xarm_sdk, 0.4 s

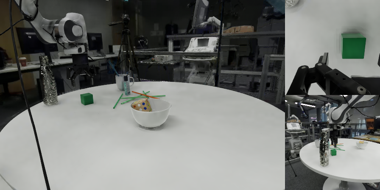R 625 248 95, -1 -1 -100, 96 -28 0, 88. Camera 58 -562 314, 77 58 -28, 60 -80 -3
arm.set_servo_cartesian([625.5, 247.5, 95.3, -179.7, 0.5, 73.7])
arm.set_gripper_position(850)

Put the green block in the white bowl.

arm.set_servo_cartesian([635.6, 244.3, 29.0, -179.8, 0.4, 74.6])
arm.set_gripper_position(811)
